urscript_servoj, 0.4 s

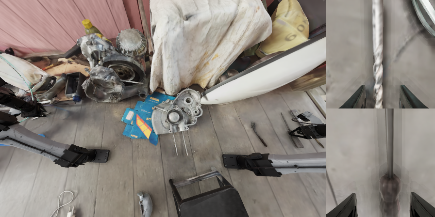R joints -64 121 92 -65 0 -73, 167 -776 39, -4 8 -100, 16 -98 -8, 55. L joints 56 138 113 -60 -10 -60, 247 852 17, -10 18 -98, 90 44 -1, 36. Camera 92 3 612, 34 3 -94, 3 -100 -2
servoj([-1.1131, 2.1188, 1.6070, -1.1423, 0.0034, -1.2806]) # right
rq_move(112) # right
servoj([0.9761, 2.4023, 1.9769, -1.0551, -0.1808, -1.0440]) # left
rq_move(163) # left

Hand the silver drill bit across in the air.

servoj([-1.1061, 2.0669, 1.6672, -1.1853, 0.0048, -1.2822]) # right
rq_move(110) # right
servoj([0.9746, 2.3918, 1.9285, -1.0175, -0.1729, -1.0335]) # left
rq_move(165) # left
